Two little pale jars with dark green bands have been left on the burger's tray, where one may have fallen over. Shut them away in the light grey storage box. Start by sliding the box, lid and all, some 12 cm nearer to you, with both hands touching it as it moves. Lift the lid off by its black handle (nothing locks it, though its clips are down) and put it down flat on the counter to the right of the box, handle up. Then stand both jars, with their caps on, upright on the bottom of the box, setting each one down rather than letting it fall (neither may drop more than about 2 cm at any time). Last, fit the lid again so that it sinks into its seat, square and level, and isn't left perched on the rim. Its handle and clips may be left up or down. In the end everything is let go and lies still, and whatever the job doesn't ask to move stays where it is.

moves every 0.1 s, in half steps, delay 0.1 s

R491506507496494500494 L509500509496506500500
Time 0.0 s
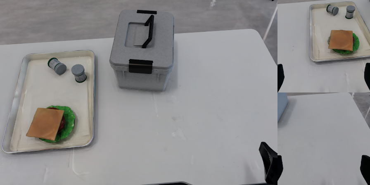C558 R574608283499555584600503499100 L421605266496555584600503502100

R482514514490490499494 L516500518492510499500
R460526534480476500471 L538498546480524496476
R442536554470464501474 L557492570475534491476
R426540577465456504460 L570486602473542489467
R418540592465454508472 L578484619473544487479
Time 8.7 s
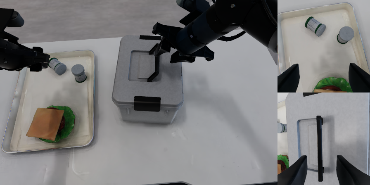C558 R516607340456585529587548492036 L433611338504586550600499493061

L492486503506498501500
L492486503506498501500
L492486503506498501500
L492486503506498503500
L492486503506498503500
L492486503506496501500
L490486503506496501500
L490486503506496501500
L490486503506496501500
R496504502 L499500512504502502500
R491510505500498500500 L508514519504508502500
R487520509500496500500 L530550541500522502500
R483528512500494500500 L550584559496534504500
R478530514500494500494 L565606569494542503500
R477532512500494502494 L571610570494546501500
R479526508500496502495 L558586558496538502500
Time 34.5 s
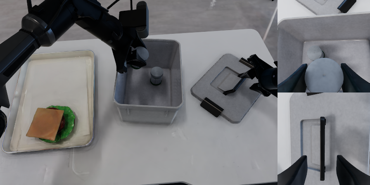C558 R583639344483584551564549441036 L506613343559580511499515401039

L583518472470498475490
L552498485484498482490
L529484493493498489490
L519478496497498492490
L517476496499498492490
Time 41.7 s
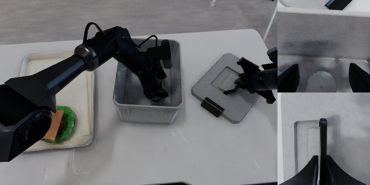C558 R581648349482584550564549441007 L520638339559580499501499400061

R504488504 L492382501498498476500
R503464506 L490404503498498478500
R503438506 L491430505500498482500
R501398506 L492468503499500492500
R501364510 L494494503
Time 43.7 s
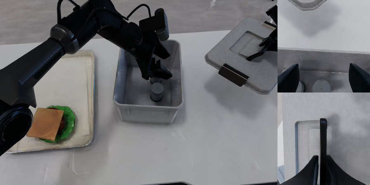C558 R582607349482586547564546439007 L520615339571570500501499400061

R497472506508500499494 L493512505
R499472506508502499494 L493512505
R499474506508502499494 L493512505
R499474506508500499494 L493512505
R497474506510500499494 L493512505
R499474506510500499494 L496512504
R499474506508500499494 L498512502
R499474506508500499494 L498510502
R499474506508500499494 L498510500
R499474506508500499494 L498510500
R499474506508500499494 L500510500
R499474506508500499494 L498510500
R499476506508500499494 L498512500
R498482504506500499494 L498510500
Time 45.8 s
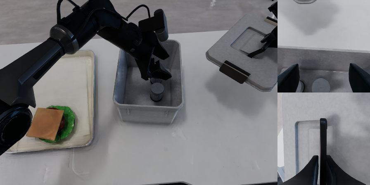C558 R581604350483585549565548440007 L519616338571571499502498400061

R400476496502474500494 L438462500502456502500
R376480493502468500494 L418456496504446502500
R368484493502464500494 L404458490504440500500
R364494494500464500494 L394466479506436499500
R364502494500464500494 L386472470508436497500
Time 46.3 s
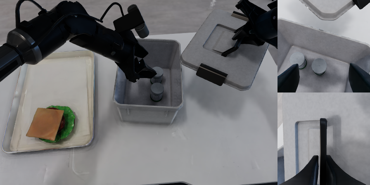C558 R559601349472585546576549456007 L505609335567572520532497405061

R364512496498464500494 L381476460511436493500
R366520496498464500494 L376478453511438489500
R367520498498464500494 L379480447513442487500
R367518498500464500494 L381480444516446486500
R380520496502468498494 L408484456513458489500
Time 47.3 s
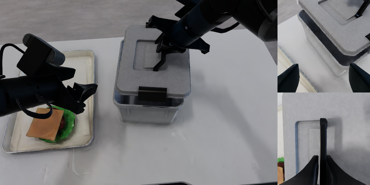C558 R514606344456586528588547492007 L471601318550561562578499438061

R491506505 L496500504
R494506503 L496500504
R494506503 L496500504
R494508503 L496500504
R494508503 L496500504
R494508503 L496500504
R496508504 L496500504
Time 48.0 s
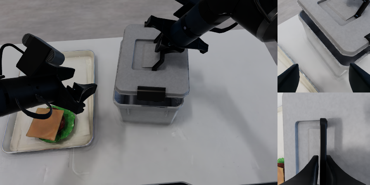C558 R514606345456585528588548493007 L470601318550561562579499438061

R496506504
R496506502
R496508502
R496508502
R498508502
R498506502
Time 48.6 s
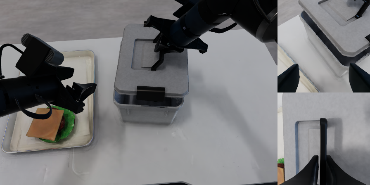C558 R513606345456585529587548493007 L470601318549560563579499439061

R498506502
R498506502
R498506502
R498506502
R498506502
R498506502
hold
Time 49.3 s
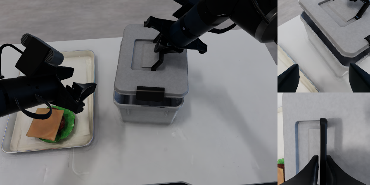C558 R513607345456585529587548493007 L470601318549560563579499439061

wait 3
R498502498
R498504496500498500494
R497508492500496502494
R495512489
R493514487500496504494
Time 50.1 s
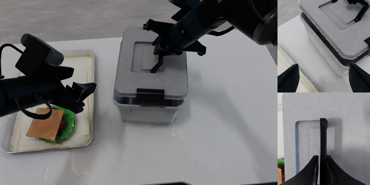C558 R513609345456585528588547494007 L470601318549560563579499439061

R491512487
R493510491
R495508493
R496506496
R496510496
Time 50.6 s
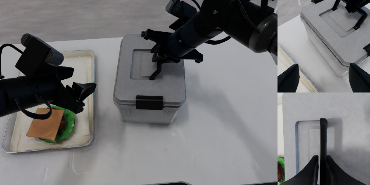C558 R512614343455585527588548495007 L470601318549560563579499439061

R499514494
R501518494
R500512496
R502512496
R504510496498496498534
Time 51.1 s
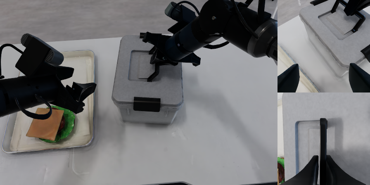C558 R511615343453584528586550495007 L470601318549560563579499439061

R507510495498496498534
R505510494498498498525
R503510494496498498506
R503508494
R505508494
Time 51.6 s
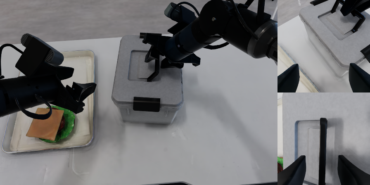C558 R511616343453584528587550497039 L470601318549560563579499439061

R505508494
R505506494
R505504494
R509494491
R515482487
R529464477
R539446468
R551442455
R558444446
R553460451
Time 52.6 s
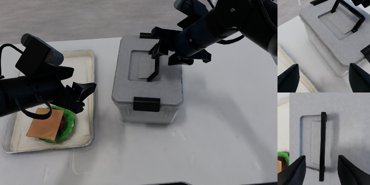C558 R516607339452583529586551497039 L470601318549560563579499439061

R545480456494500497500
R529496469492500497500
R518504478492498497500
R512508485492498497500
R509508487494498497500
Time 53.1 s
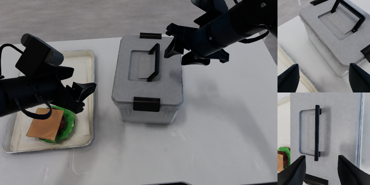C558 R522601334452583529586551497039 L470601318549560563579499439061

R507506487494498497500
R507506487494498497500
R507506489494500497500
R507506489494500497500
R507506489494500497500
R507506489494500497500
R507506489494500497500
R507506489
R505504492
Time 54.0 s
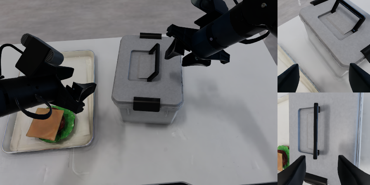C558 R522602333453584528586550496039 L470601318549560563579499439061

R504504496
R504502498
hold
hold
hold
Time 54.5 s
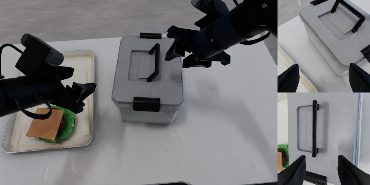C558 R522602332453584527586550496039 L470601318549560563579499439061

hold
hold
hold
hold
hold
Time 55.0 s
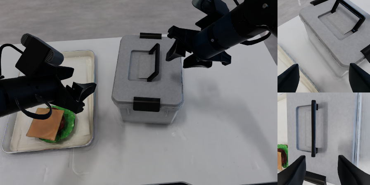C558 R523602332453584527587550495039 L470601318549560563579499439061

hold
hold
hold
hold
hold
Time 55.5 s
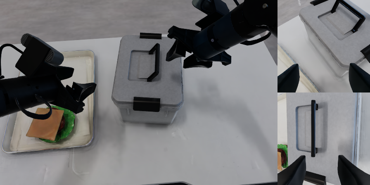C558 R523602332453584527587550495039 L470601318549560563579499439061

done
